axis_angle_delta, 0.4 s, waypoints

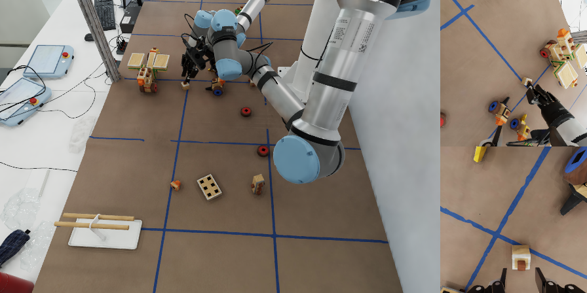R 603 47 66, 34 18 -92, -49 87 0, 45. L 478 200 283, 26 -48 -84, 64 -57 52, 65. Camera 385 1124 1007, 2 -57 -82, -100 -4 0

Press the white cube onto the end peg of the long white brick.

right position: 0.8 0.7 -3.3; rotation: -0.29 0.67 0.68 0.3; gripper: 4.5
left position: 0.0 0.0 0.0; gripper: 6.6
